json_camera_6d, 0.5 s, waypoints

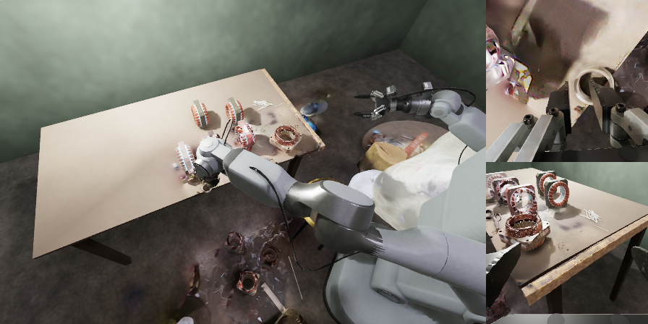R 451 -232 929, -92 -7 37, 27 -81 52, 100. L -154 89 900, -27 38 88, 80 60 -2, 19. Camera 825, 0 -54 -84
{"right": {"position": [0.451, -0.232, 0.929], "rotation": [-0.265, -0.584, -0.767, 0.275, -0.808, 0.521], "gripper": 0.100}, "left": {"position": [-0.154, 0.089, 0.900], "rotation": [0.540, -0.702, 0.466, 0.799, 0.602, -0.019], "gripper": 0.019}}

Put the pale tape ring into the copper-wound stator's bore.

{"right": {"position": [0.451, -0.232, 0.929], "rotation": [-0.265, -0.584, -0.767, 0.275, -0.808, 0.521], "gripper": 0.100}, "left": {"position": [-0.158, 0.091, 0.903], "rotation": [0.534, -0.711, 0.457, 0.803, 0.596, -0.012], "gripper": 0.000}}
